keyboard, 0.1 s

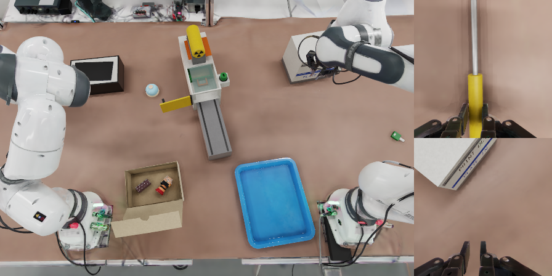R 406 798 557, 0 100 0, 79 0 -61, 15. L -759 1039 592, 0 100 1, -98 0 -20, 18. Camera 1053, -1 94 35, 100 1 0

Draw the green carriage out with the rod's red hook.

R> x1 L> x18
